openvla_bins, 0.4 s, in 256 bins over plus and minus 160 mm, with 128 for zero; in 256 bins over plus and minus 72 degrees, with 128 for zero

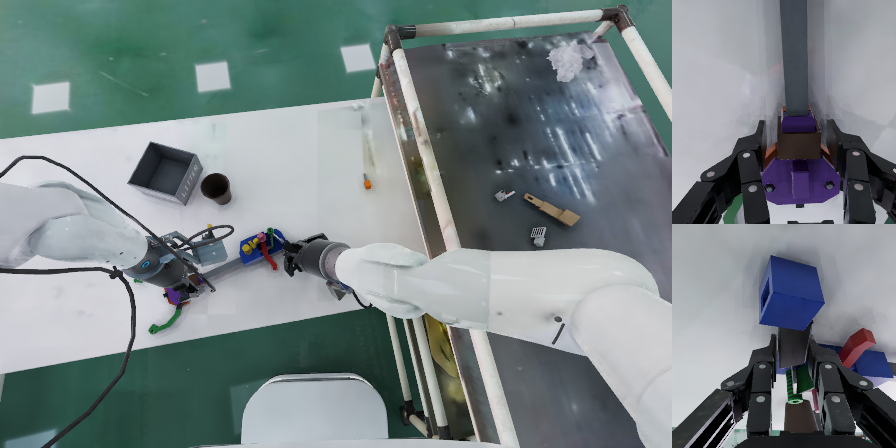R -111 64 806, -47 -2 88, -67 66 -34, 24. L -330 134 770, -5 33 94, 41 87 -28, 48. Camera 809, 5 -32 -95

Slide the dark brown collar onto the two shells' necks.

128 128 128 128 128 128 46 129 126 122 126 128 128 129
